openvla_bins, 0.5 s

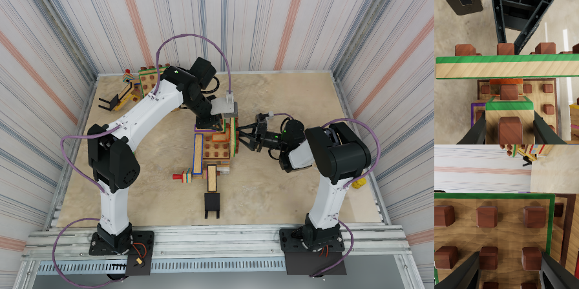R 75 -38 844, -97 -20 13, 2 47 88, 45. L 8 -66 797, 50 42 76, -1 88 -48, 31. Camera 845, -1 -49 -87

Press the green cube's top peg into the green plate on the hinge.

128 128 128 128 128 128 0 128 129 128 128 128 128 0
